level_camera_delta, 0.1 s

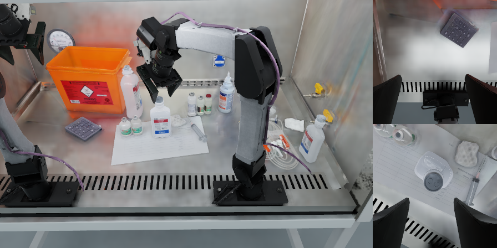R -87 491 730, -28 88 37, 80 0 60, 61. L -486 366 743, -1 89 46, 100 1 0, 87. Camera 681, 0 64 76, 100 1 0

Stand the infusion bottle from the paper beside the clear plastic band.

R497525508498499498499
